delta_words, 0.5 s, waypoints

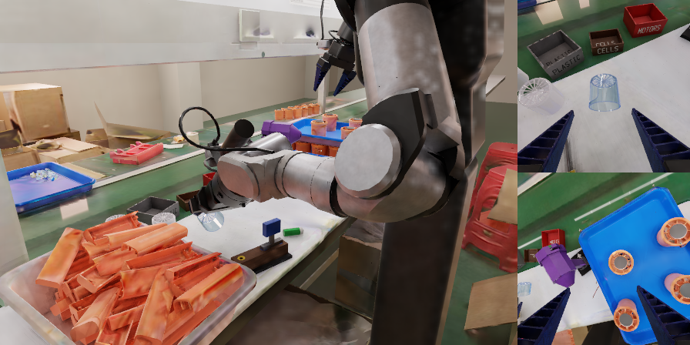R 214 143 1172, -42 89 19, 78 25 57, 91. L -106 368 767, -36 60 71, 90 1 44, 81. Camera 439, 0 34 94, 100 1 0

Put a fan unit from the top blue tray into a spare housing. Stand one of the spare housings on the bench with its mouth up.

R right 48 down 41 near 31 tipnear 25 cw 16 tipright 20 close 9 L right 2 down 9 tipaway 1 tipright 1 close 1
